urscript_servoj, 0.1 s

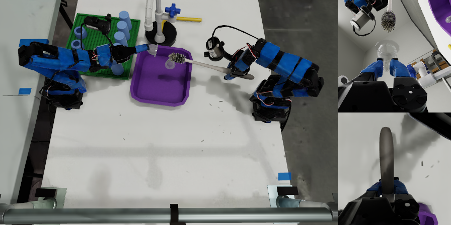R joints 35 -43 47 74 120, 68 -191 82, 11 18 -98, -99 9 -10, 10. L joints -22 -27 70 -45 148, 101 77 156, 36 -93 4, 54 18 -83, 8. Camera -276 -11 672, 33 0 -94, 6 -100 2
servoj([0.6048, -0.7442, 0.8194, 1.2942, 2.0981]) # right
rq_move(232) # right
servoj([-0.3913, -0.4651, 1.2293, -0.7815, 2.5866]) # left
rq_move(237) # left

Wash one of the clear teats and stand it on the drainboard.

servoj([0.6274, -0.7585, 0.8331, 1.3028, 2.1072]) # right
rq_move(255) # right
servoj([-0.3841, -0.4609, 1.2232, -0.7839, 2.5846]) # left
rq_move(255) # left
